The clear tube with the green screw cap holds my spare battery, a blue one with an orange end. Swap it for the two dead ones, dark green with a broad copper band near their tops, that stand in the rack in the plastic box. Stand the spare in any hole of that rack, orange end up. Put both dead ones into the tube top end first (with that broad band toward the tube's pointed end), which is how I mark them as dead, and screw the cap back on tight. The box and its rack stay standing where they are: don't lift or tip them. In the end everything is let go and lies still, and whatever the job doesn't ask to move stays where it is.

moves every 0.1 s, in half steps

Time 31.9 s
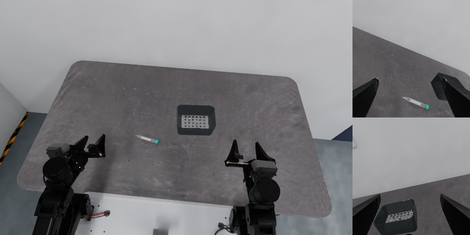C557 R564665334497497600596529503088 L429676343529515594586453481088

R488504501494496502500 L515512507501514508500
R478508504486494505500 L527524514501528518500
R472510504482492505495 L538532519502538524494
R474512506480494506495 L542528519504542526494
R472512504480494506494 L542526519504542526493
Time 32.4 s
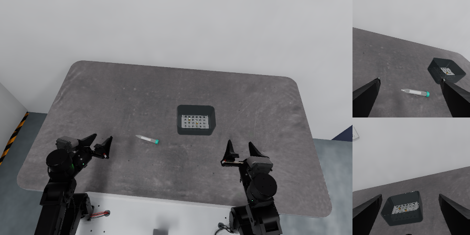C557 R559667335491507599595532506083 L435683347547522585585464462082

R472512504480494506500 L539526517506540526500
R474512504481494508495 L537526517506540526495
R472512506481494508500 L538524519508540523500
R470510504481492508495 L538522519508540523495
R472510504481492508500 L538520519508540523500
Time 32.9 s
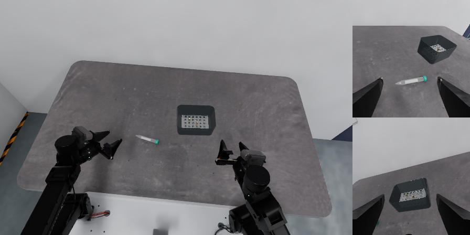C557 R552669336485520597593536507076 L443690351564531570577476440076

R472510504481494508495 L538522519508542525495
R468510504480492506500 L537526517508542525500
R470510504482492505495 L537528515506542524494
R470510502483492507500 L537528515504540524500
R468510502481492508500 L537530515504540522495
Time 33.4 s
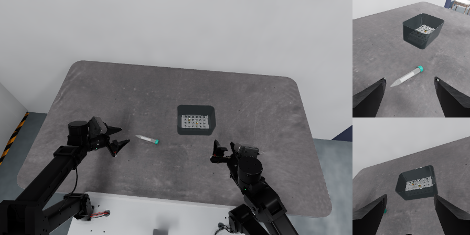C557 R545672337478535591591541507069 L452698356576545547556492417067

R466508503481492508500 L537530515504540522500
R468508502481492508495 L537532513504542522495
R468510502483492507495 L535532513504542522500
R466510503483490507494 L535534511502542522495
R466510503481490508500 L533534512500540522500
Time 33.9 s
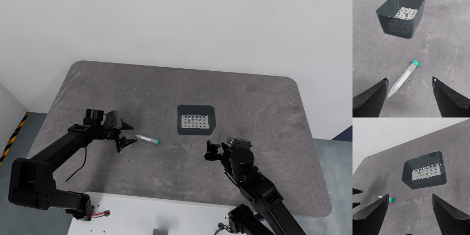C557 R538674338470546583589546506062 L460705361578558523528500404060

R466508503481490508495 L531538512500538524494
R466508501480490506500 L529540510500540524500
R466508501480490506495 L527542508500540524495
R466508503483492507500 L525544506500540522500
R478506502488494505500 L514530501499526514500
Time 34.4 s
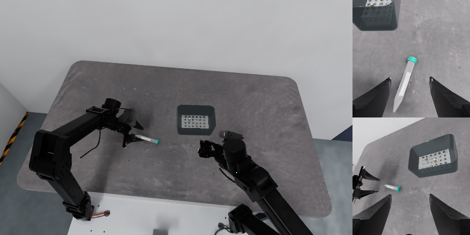C557 R531677338463556574586550506056 L467714364570571502499504400053

R480504502490496505500 L512526501497522514500
R478502502488496505500 L514526503497524514500
R478504502488494505500 L512530503497524514500
R484502499492496503500 L508522495497516508500
R488500501494496502494 L506516496496512506493
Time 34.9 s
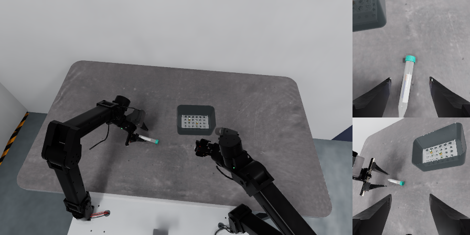C557 R528678338459561568585552505055 L470718366563577493483504402052

R488500503494498502494 L506516500496512506493
R488502501494498502500 L506520500495514508500
R488502501494498502500 L508520497495514508500
R486502501492496503500 L508518495495514508500
R486500501492496503500 L508518495497512508500
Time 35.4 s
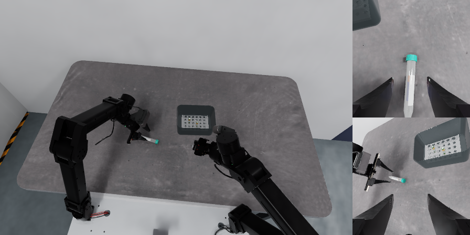C557 R526678338457563565585553504050 L471721367558581488475503403047

R490500501 L504514496496508504500
R496498500 L500510494494504502500
L500506494494502500500
L500506494
L500506494
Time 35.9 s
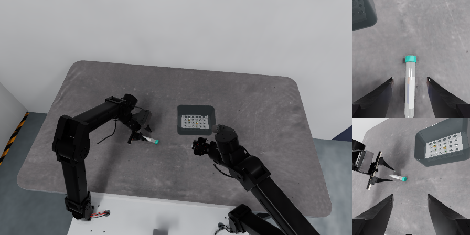C557 R525678338456564563584554504050 L472722367555582486471503404047

L498506494
L500504496
hold
hold
hold
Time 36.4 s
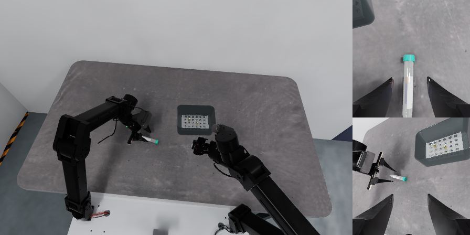C557 R525678338456564563584554504050 L472723366555582484471501404047

hold
R482510503494500506500 L500520504500504498500
R464520505489500513500 L499542508500506498500
R454526504485500519500 L498550506
R454526504483500519500 L500544504
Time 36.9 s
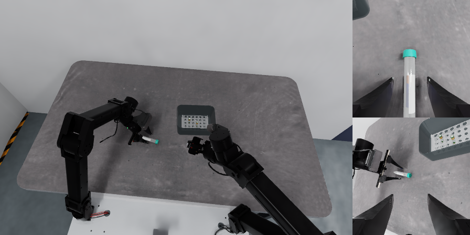C557 R519682339451565558580560500050 L472729367555581482469501405047

R454522504483500519500 L502528500
R456522503483500517500 L502518500
R458522501483502517500 L500508500
R460522503483502519500 L500504498
R462520503483500519500 L500502498500500500460
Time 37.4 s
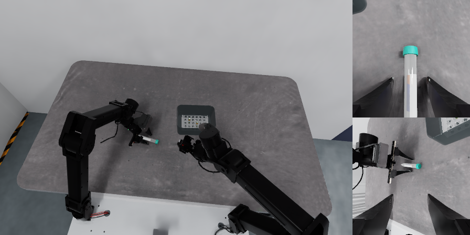C557 R510687339443565550572569492050 L472732368556581483469501405047

R462518503483500519500 L500504498498500500460
R464518505485500517500 L500502498500500500467
R466518505483500517500 L500502498500500500485
R468516504483500517500 L500502498500500500485
R470516504483500517500 L500502498500500500485
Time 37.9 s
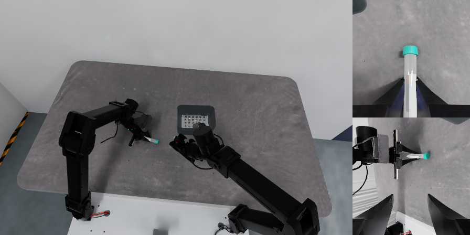C557 R501691340433563540561577481050 L472732368556581483469502405016

R474516506483502517500 L500486498
R476514506483502517500 L500470498
R478512506485500517500 L500442494495500488490
R480510506485500517500 L502420496494498476490
R488508505489500513500 L504434496494498476490
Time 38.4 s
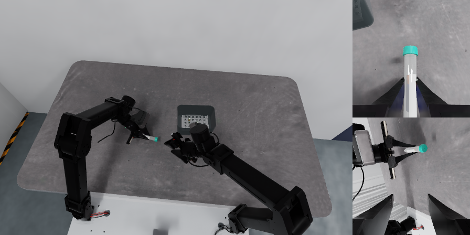C557 R495695341427559533552580471050 L472725366561577481469501405016

R490506505489500513500 L510444475492498475490
R488508505487500513500 L515446455492498471490
R490508503491500511500 L513454459492498475490
R494506502491500511500 L515460461494498474490
R494504502489500511500 L515466457494496476490
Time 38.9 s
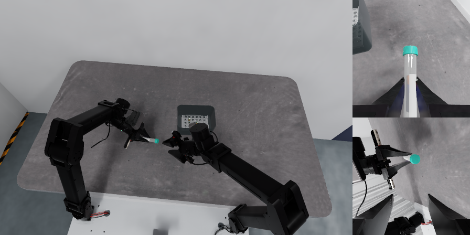C557 R493696342421555528544582463050 L474714357575562477471501404016

R494506502489500511500 L515464457494496476490
R496506500492500507500 L512472477497496484490
R500504502494500504500 L511478481497498486490
R500502502496500504500 L508480479497498486490
R500502502496500506500 L508480479497498486490
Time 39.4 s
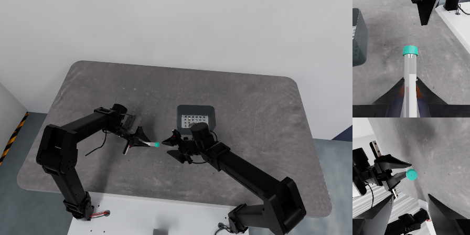C557 R492696342418552524539582458050 L476710350583551477473501404016

R500502500496500506500 L509480483497498488490
R500504500496502504500 L507482487499498490490
R500504500496500502500 L505484488499498492490
R500504500496500502500 L505484490499498492490
R502504500 L507484487497500492490
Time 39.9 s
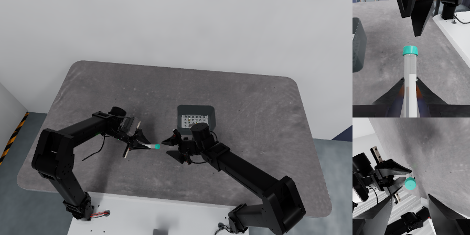C557 R492696342417550523537582456050 L477707347586546477474501403016

R502502502496500502500 L505486490497500492490
L504490494
L502492500
L502492502
L502492502
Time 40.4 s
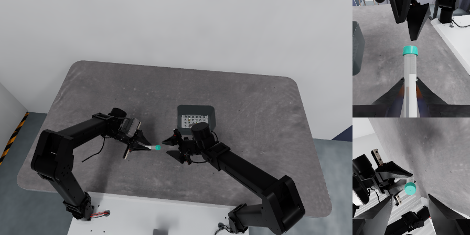C557 R492696342416550523536582455050 L478706345587543476473500404016

L502492502
L502494502
hold
hold
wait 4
R478506504502498502500
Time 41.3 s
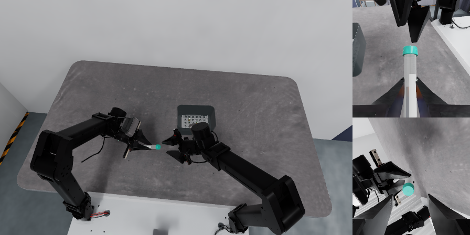C557 R491697342416550522536582455050 L478706345587543477474500403016

R458512507
R458512507
R471506510
R485502509
R490498507
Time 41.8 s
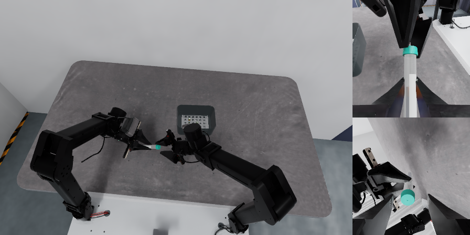C557 R485700343416549521536582455050 L478706345587543477474500403016

R496496504
R496496502
R498498502500500500460
R498498502500498500460
R498498500500498500464
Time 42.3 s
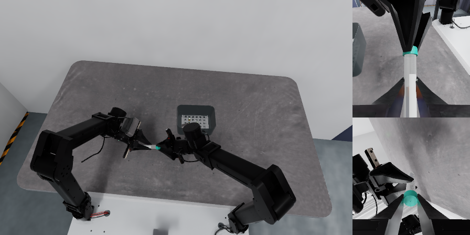C557 R484699344416549522536582456020 L478706345587543477474500403016

R500500498500498500481
R500500498500500500481
R500500498500500500481
R500500500537478489490
R500500500575458480490
R500500500600444474490
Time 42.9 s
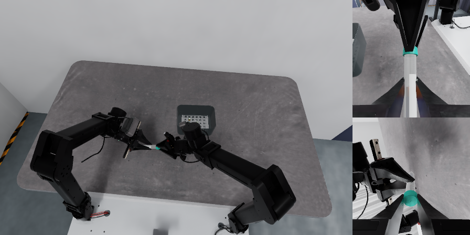C557 R485699344416549521547587485020 L478706345587543477474500403016

R500498500606440474490
R502498500608438474490
R502498498608438474490
R502496498608440474490
R502496500608440472490
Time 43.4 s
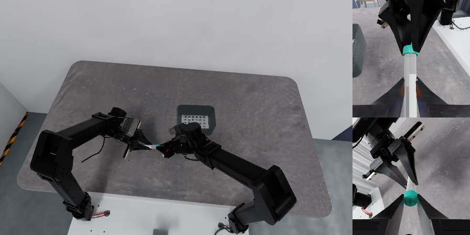C557 R485699344416549522550559563020 L478705345587542476474500404016

R502498500606440472490
R500498498606438472490
R504494496569460483490
R508492495532480494490
R519486492508494499490
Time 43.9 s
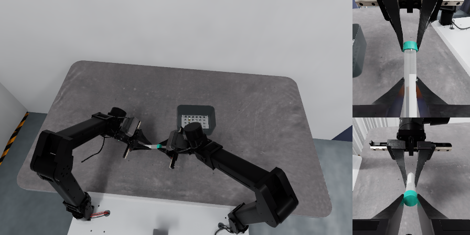C557 R486698344416550523525499597020 L478705346588542477474500403016

R531482488
R544490479493502488490
R554506468484508473490
R555526462479512463490 L498498500505500510490
R555540460479514461490 L496496502507498517490
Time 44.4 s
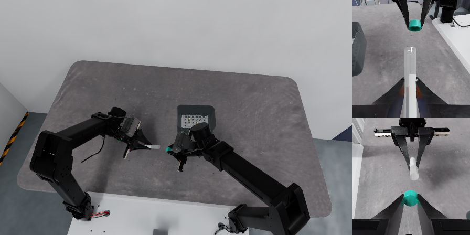C557 R497697338426563522530501595020 L477705346586546478474502403016

R553550456479514459490 L496492502506498522490
R551546456481514461490 L496494500504498522490
R551544456479516461490 L496494498504500522490
R551544458479516463490 L496492500504500522490
R551544456479516461490 L494492500504500524490
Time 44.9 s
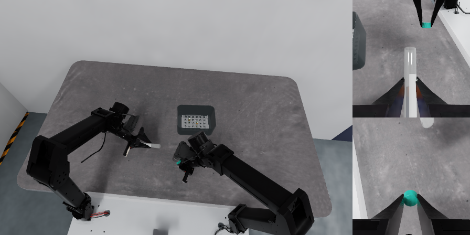C557 R508708328451585518539504592020 L477703346577561480474502404016

R551542456481516461490 L494494498504498524490
R551544456481516461490 L494494498506498522490
R551546458481518463490 L494492500506498522490
R543556465481518463490 L494492500506498522490
R536558471481516463490 L494492500504498522490
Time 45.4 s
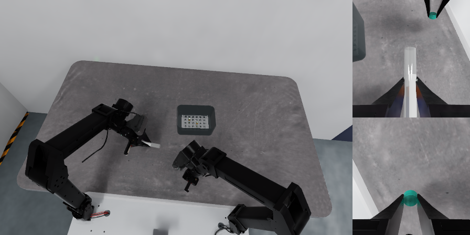C557 R518718320479597509549502587020 L476701346565574484474503403016

R523542482488512475490 L496496500501500516490
R515534491490512481490 L496496500501500512490
R508534495491510483490 L496500498501500510490
R504534498491510483490 L498498500503500510490
R502526498493508485490 L498498500503498510490
